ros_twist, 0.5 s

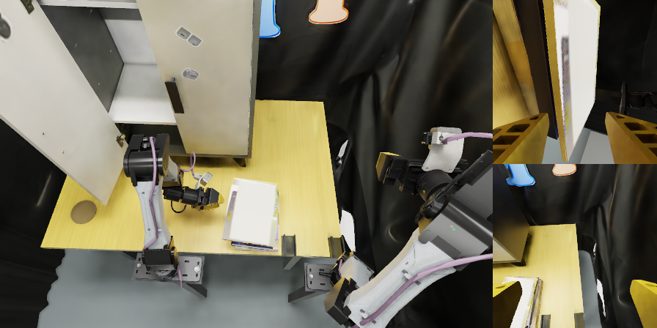R 189 -306 623, 85 -2 -53, -2 -100 1, 94. L 242 137 146, -2 -93 -38, -3 -38 93, 51. Camera -130 30 1160, 47 1 -88, 6 -100 2

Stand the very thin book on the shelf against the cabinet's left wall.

right_twist: {linear: {x: 0.000, y: 0.000, z: 0.000}, angular: {x: 0.00, y: 0.00, z: 0.00}}
right_gripper: {position: 0.094}
left_twist: {linear: {x: 0.030, y: -0.054, z: -0.063}, angular: {x: 0.01, y: -0.06, z: 0.08}}
left_gripper: {position: 0.052}
